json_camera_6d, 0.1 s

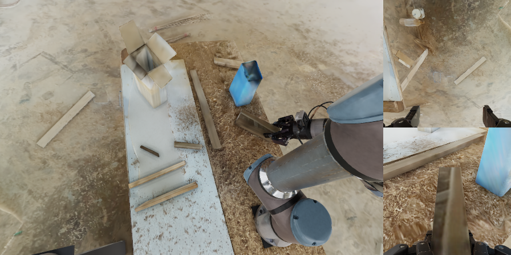R 330 13 847, -66 4 75, 45 -78 43, 47. L -528 -55 354, -17 -4 99, -97 16 -16, 88. Camera 773, 9 -44 -89
{"right": {"position": [0.330, 0.013, 0.847], "rotation": [-0.604, -0.624, -0.496, 0.452, -0.781, 0.431], "gripper": 0.047}, "left": {"position": [-0.528, -0.055, 0.354], "rotation": [0.147, 0.987, 0.061, -0.975, 0.155, -0.161], "gripper": 0.088}}

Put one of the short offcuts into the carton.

{"right": {"position": [0.331, 0.011, 0.843], "rotation": [-0.604, -0.624, -0.496, 0.453, -0.780, 0.431], "gripper": 0.007}, "left": {"position": [-0.528, -0.055, 0.354], "rotation": [0.147, 0.987, 0.061, -0.975, 0.155, -0.161], "gripper": 0.088}}
